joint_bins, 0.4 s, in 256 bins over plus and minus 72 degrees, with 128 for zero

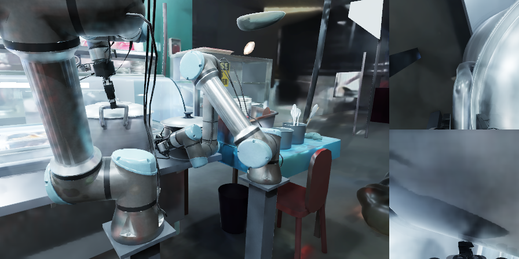R joints 111 -50 140 -244 -97 85, 484 -3 91, 88 21 -42, 37 24 90, 0. L joints 66 -113 108 -86 -100 83, 336 245 347, -4 -17 -99, 95 -30 1, 30. Camera -565 521 429, 78 -59 -20, -60 -80 0

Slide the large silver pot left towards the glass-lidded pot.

128 128 128 128 128 128 0 128 128 128 128 128 128 0
